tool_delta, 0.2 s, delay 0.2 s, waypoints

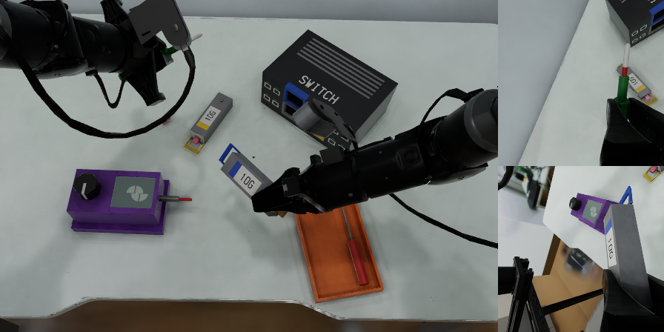R 29 541 243, -83 56 -1, 53 78 34, 24. L -121 507 456, 32 74 59, 41 45 -79, 15. Camera 707, 1 88 48, 100 -1 0

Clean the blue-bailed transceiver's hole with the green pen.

R495497502501498500476 L483490448504515539485
